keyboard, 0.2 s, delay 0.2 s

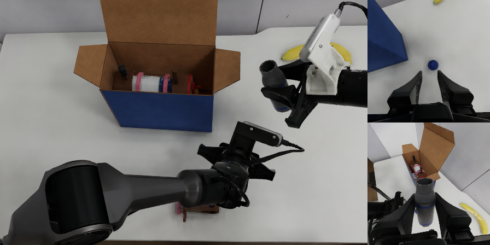R 136 571 323, -72 56 41, 50 0 87, 40. L 85 773 254, 19 83 52, 93 2 -36, 36. Camera 851, -5 92 40, 100 5 0

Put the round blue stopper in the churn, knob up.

R> x11 L> d3 f2
